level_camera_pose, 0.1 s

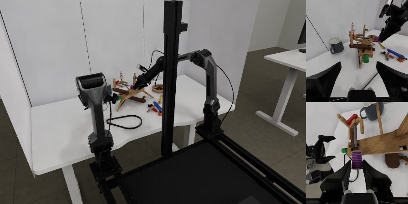R -100 561 1142, -73 67 -15, 38 58 72, 29. L -249 566 1043, 28 41 87, 95 1 -31, 100. Camera 705, 0 50 87, 100 0 0
R475640535427567485538558572029 L438641511528541587595501469100

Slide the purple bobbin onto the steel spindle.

R475639535426566485537558572018
